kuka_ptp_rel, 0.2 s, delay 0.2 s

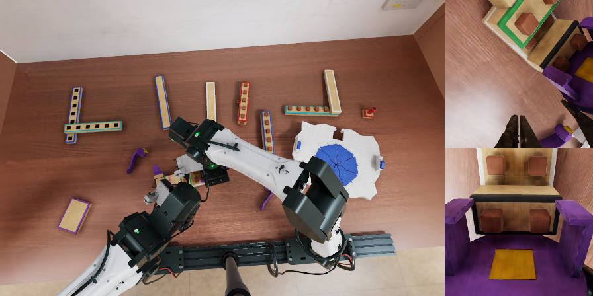R joints 49 118 95 -67 2 -51, 256 46 77, 2 -5 -100, 98 20 1, 85. L joints -46 47 30 -42 -6 -99, 161 107 100, 41 -29 -86, 71 -50 50, 0. Camera 72 31 786, 32 -2 -95, -7 -100 0

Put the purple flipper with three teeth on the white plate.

R: PTP_REL {A1 0.00, A2 0.14, A3 -0.08, A4 0.18, A5 0.00, A6 0.00}
R: GRIP(44.4)
L: GRIP(0.6)
